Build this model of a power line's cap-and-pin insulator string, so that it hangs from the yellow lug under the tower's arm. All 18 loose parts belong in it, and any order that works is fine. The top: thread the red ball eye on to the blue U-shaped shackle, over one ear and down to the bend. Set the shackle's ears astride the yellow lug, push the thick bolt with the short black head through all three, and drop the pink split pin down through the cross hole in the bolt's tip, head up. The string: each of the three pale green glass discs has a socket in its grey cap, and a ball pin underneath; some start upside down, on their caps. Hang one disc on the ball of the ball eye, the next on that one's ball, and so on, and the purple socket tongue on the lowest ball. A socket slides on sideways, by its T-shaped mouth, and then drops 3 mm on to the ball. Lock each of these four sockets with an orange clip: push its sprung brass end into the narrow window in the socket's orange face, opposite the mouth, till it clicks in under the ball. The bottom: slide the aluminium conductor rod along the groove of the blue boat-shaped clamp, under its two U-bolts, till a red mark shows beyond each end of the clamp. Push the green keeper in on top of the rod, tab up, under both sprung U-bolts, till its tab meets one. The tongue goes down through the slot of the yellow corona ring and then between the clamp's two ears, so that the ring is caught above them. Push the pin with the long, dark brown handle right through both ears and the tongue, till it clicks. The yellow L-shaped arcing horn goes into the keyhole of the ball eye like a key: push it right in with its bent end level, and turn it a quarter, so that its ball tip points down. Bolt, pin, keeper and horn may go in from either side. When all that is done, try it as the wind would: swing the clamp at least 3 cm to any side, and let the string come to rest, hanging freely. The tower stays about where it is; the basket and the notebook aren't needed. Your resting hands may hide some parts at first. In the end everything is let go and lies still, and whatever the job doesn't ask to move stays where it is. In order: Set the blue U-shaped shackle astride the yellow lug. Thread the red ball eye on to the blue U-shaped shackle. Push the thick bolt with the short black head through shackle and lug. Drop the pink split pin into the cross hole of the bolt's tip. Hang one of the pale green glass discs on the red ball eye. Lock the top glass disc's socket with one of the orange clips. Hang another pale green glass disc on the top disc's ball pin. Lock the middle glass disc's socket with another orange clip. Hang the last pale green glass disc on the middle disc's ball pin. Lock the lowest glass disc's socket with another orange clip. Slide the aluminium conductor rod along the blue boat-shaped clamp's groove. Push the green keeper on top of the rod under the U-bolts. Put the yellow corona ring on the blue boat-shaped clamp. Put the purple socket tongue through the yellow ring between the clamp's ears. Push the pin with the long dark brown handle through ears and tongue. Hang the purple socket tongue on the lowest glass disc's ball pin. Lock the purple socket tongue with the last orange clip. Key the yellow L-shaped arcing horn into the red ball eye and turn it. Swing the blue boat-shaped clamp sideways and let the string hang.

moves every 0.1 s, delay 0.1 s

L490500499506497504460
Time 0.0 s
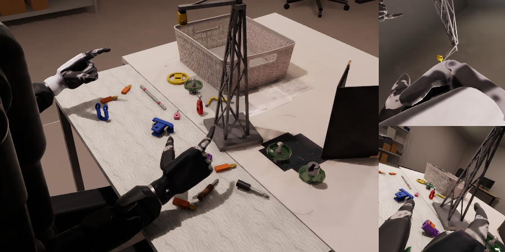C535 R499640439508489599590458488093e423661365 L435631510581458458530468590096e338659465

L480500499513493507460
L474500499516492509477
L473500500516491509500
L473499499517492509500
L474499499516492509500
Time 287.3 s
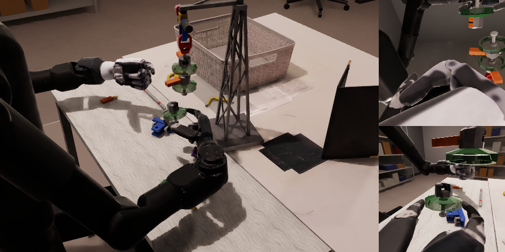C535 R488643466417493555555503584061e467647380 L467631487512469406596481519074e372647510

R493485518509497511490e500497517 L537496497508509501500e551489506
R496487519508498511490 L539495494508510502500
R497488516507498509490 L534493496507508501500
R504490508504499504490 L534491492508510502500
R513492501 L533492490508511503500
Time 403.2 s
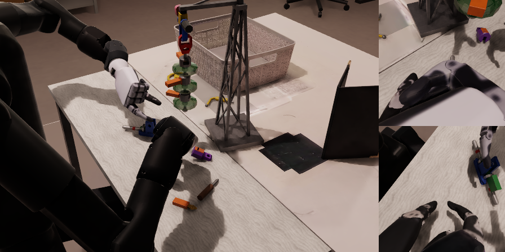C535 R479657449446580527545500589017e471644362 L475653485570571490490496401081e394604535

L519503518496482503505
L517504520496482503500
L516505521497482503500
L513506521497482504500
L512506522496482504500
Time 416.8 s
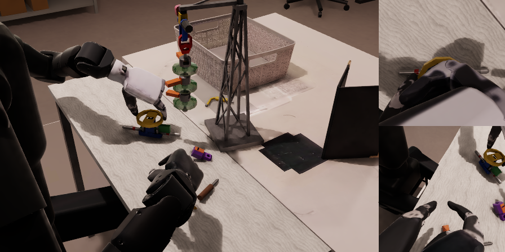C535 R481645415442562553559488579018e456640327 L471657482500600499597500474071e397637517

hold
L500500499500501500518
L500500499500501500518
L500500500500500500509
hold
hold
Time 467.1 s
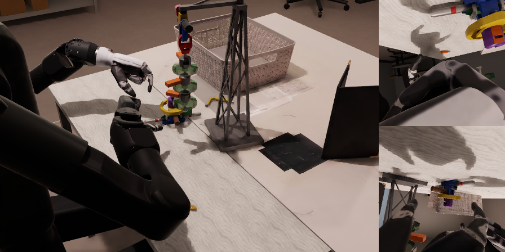C535 R472654469561553559425513565086e487628372 L462643490531540413595480525034e368653504

R504491506495507495500 L465500496497501497500
R502486515501507499500 L464502495497501498500
R505483521506510502500e502491525 L462502497498501499500
R504486521506510504500e503490524 L465502497499501499500
R506486521506510504500 L465500496499501499500
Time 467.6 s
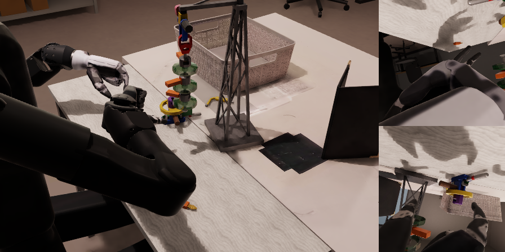C535 R475650474570553547438514577086e489624381 L446642488530534411594476523034e353654497

R508485523507512505500 L463497494498501498500
R504490518505509504500e499494521 L471498496
R504496521503510506500e498491526 L485501499
R510496526502513507500 L495501500
R507494521502509505500 L498499500
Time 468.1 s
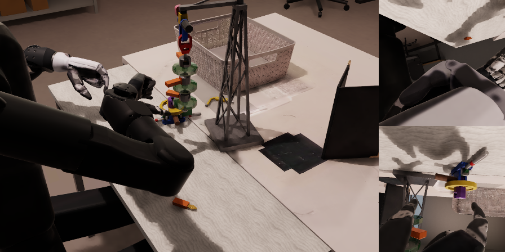C535 R479648481574557537453505588086e488622389 L436642486530532410594476523034e342653493

R501499519501507505500 L499498500
R502504519500508506500 L499498500
R503505520500509507500
R500502515500505505500e494497517
R499502513500504504500e495496515
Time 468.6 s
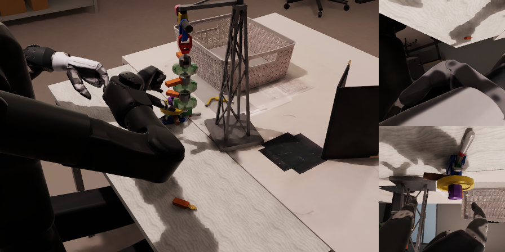C535 R482649489572564525466501594086e484623399 L436641486530532410594475523034e342653494

R501501511500505503500
R500502510500505503500
R498502510500504504500
R498502509500504504500
R499501509500504503500
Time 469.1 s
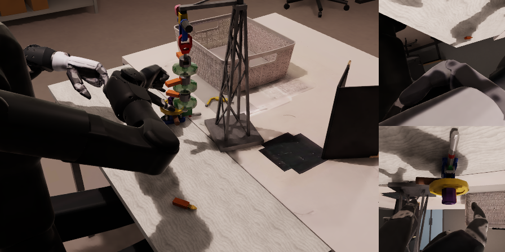C535 R483651493570569518474501597086e481623404 L435641486530532410594475523034e342653494

R499501509500503503500
R499500506
R499498504
R499498503
R499498502
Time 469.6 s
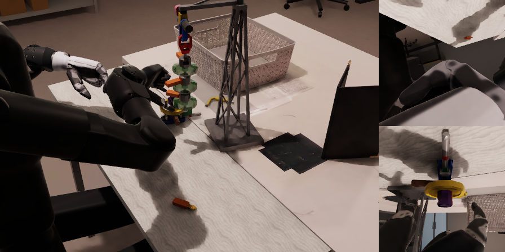C535 R483652495568571516477501597086e480623406 L435641486530532410594475523034e342653494

R499498502
R499498502
R499498502
hold
hold
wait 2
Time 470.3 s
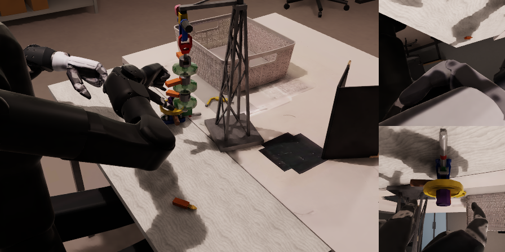C535 R483652495568571516477500597086e480623407 L435641486530532410594475523034e342653494

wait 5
R503506500500498500500
R505511501500497500500
R506514499499497500500
R506512497
R504510498
R503510499
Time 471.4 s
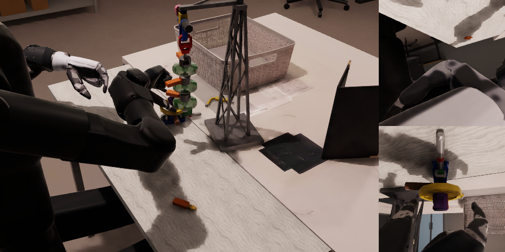C535 R484655497567571519474499596086e480624406 L435641486530532410594475523035e342653494

R502511499
R501509499
R501508499
R502508500
R501507499
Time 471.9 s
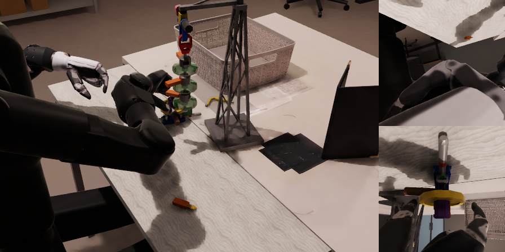C535 R486658497567571519474499596086e479625405 L435641486530532410594475523035e342653494

R500504499500500500469
R499503499500499500469
R499502499500499500484
R500502499500500500491
R499502499500500500491
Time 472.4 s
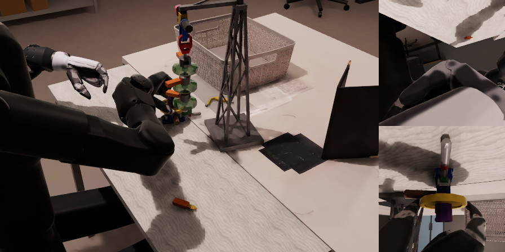C535 R486659497567571519473499596072e479625405 L435641486530532410594475523035e342653494

R500502499499500500491
hold
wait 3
R500489500
R501478501
R499476505503493496490
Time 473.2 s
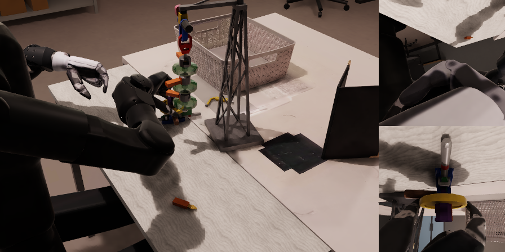C535 R485658496567572518474501597072e480624405 L435641486530532410594475523035e342653494

R500474511507486492490
R499480509507483492490
R499483506506483492490
R498484504505482492490
R496486503504482493490
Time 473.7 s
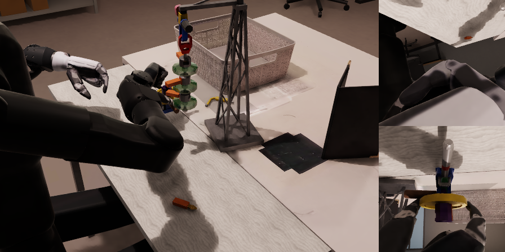C535 R481651500565563543447496585072e485619401 L435641486530532410594475523035e342653494

R495487500504482493490
R493489497504482493490e516477490
R491491493502481494490e517475490
R492490492501481494490
R492490489501482495490
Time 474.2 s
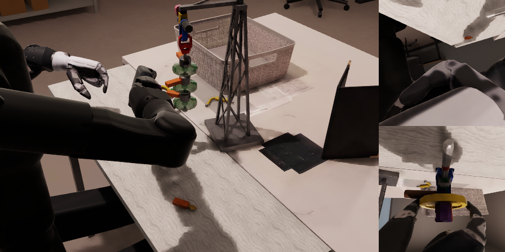C535 R475650498553557563424499565072e491613397 L435641486530532410594475523035e342653494

R490494485500482496490
R489497481499481497490
R490497479499481497490e512474490
R491498475498482497490e512471491
R492497474497482497490
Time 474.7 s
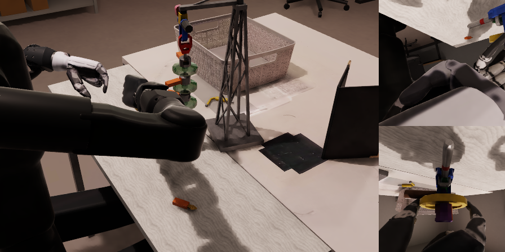C535 R467652487528558576405503532072e496605391 L435641486530532410594475523035e342653494

R492495472496482499490
R493498468495482499490
R498497480498489499490
R499497479497491500490e505480495
R494497472496487501490e505476496
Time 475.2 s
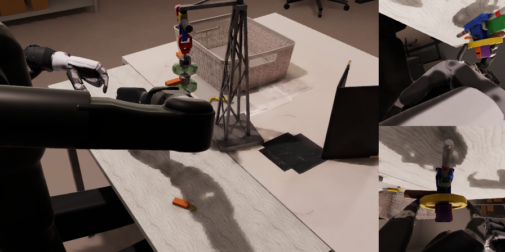C535 R463652474508564576400503507072e499596387 L435641486530532410594475523035e342653494

R496495477497489500490
R500493481498491500490
R498494479497491501490
R498497478496492501490
R499496486498494500490e502485500
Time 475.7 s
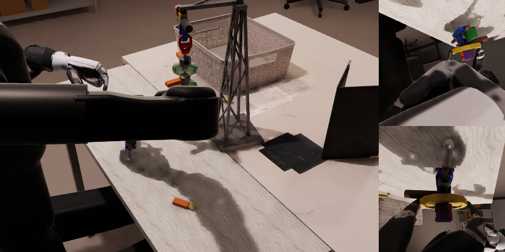C535 R460653461493570571401500490072e500590385 L435641486530532410594475523035e342653494

R500500491499496500490e500489503
R499502495500497500490
R498503497500497501490
R498503498
R499502499
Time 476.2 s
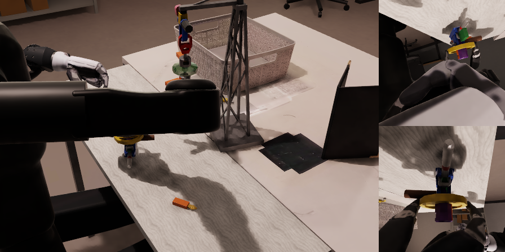C535 R461655457490572569401500485073e501588385 L435641486530532410594475523035e342653494

R497502500
R498504501e499500505
R498505501e499501506
R498504502
R497499503
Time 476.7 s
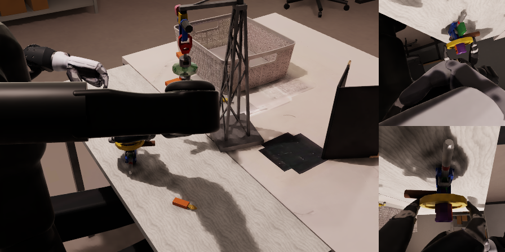C535 R461658456490572568401500485073e500589385 L435641486530532410594475523035e342653494

R497498502
R498497502
R498497502
R498498501
R499498501
R499498501
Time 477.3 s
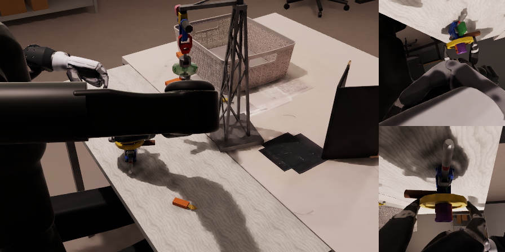C535 R460658456489572569401500485073e500590386 L435641486530532410594475523035e342653494

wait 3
R500501500
R500503500
R500503500
R500504500
R501504500
R501505500
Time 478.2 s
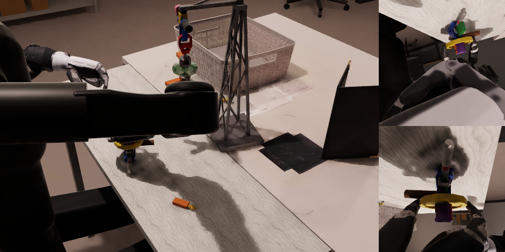C535 R460658457489571569401500484072e500590386 L435641486530532410594475523035e342653494

R500505499
R500505499
R501505498
R500500500500500500490
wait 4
R501501500500500500521
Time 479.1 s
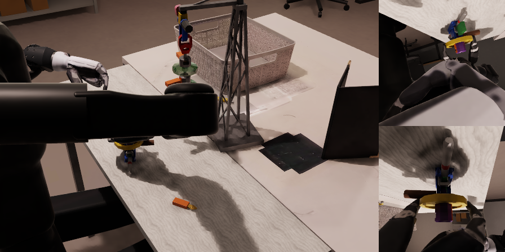C535 R460659457488570570401499484072e500591386 L435641486530532410594475523035e342653494

R500501499500500500521
R500501499500500500511
hold
hold
hold
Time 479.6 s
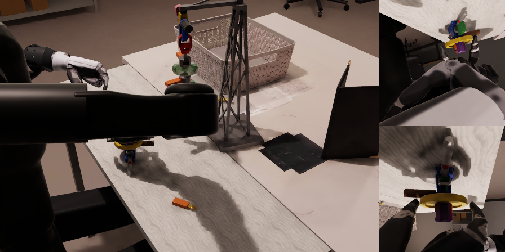C535 R460659457488570570401499484082e500590386 L435641486530532410594475523035e344653494

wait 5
R501490497 L511504492496507501540
R502481494 L522508484492513502540
R503473490501502501500 L529509480491517502536
R505470489503504502500 L530506478491518502520
R504481487506508507500 L529506477492518503511
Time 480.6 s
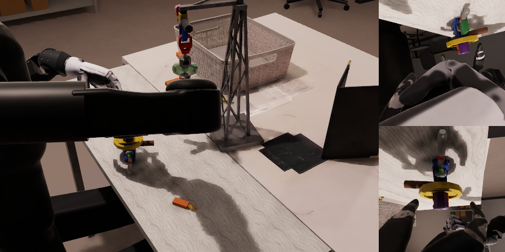C535 R459652455487569571401497484082e501588382 L442644481514524404598480509083e352654497

R503492487508512511500 L529505476493518503500
R503501484508514512500 L527506476495518504500
R504504481508514512500 L527506476496518505500e546492516
R509503479508516511500 L525506477498518506500e546487519
R512504476507517510500 L523508480500519507500
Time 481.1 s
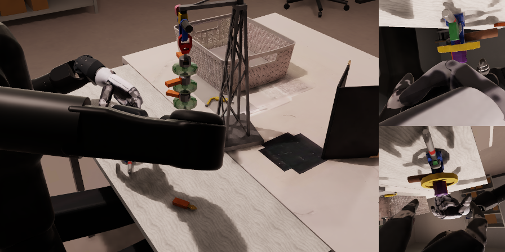C535 R460648450491555583402483501082e501593366 L453649470484513402598488482087e373654503

R515504472506518508500e485527445 L521508483501518508500
R516503469505519507500e481527441 L522508484502517508500
R518505464504520508500 L515503489502511504500e531480515
R518507460503520507500 L509498495501505501500e513483517
R521503462502521505500 L501501501
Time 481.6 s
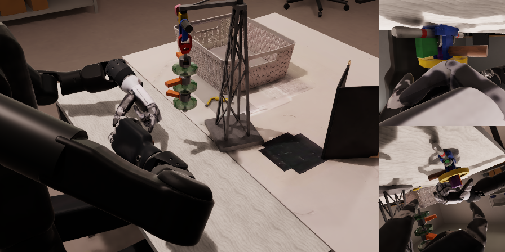C535 R467647438511544589408469526082e494603344 L461652462459510409591498459087e391648508

R521499464501521505500e472507450 L501501503
R521495470500520505500e471507454
R520497471499520508500 Le499493508
R518497474499519510500 Le499492509
R520493478500519509500 L499502501
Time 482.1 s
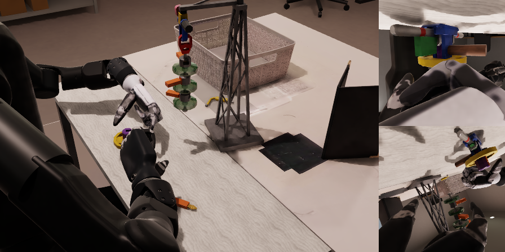C535 R478643426536542583425461553083e484605325 L461652463459511410591499458087e391645511

R520491479500518508500e478499474
R519491477500518509500e476500474
R516495473498518511500
R514497471497518511500
R515494469497518510500e474493475 Le499495506
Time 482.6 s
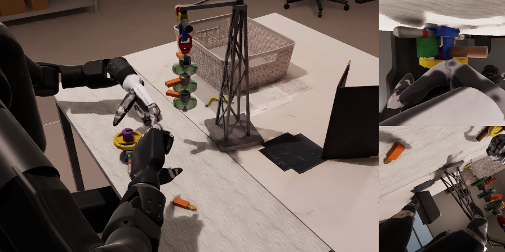C535 R489637415556549567454451574083e475602313 L461652463459511410591500458087e391644512

R514496467497518510500 Le499495506
R514501466494517511500
R516501467493516511500
R526496478491512507500
R529496489490508505500
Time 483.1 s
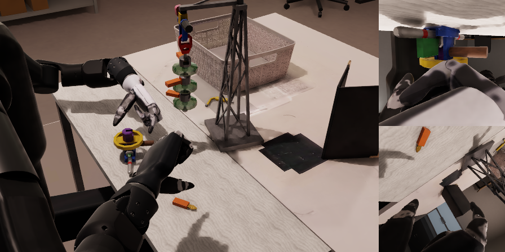C535 R499634402562563546485452586083e467597305 L461652463459511410591500458088e391643513

R530492497491505502500e504496502
R523490500495503500500e500504501
R517491501497502500500
R511497501496501503500
R513492502497501501500
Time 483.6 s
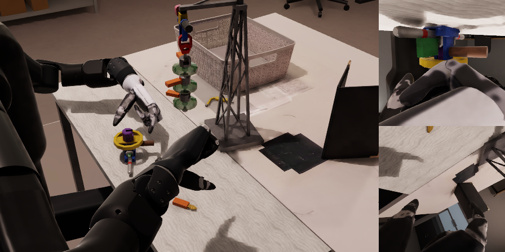C535 R508632401563569535491461592083e468594305 L461652463459511410591500458088e391643514

R513490502498501499500e503502503
R510492501498500499500e501504502
R508494501498501501500
R506499501498501502500
R507496502
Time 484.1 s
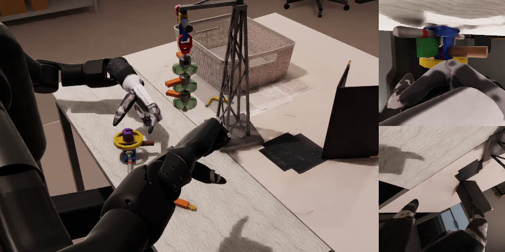C535 R513629401563571531493465593083e470594306 L461652463459511410591499458088e391643514

R507495502499500500500
R505496502
R502497501
R501498501
hold
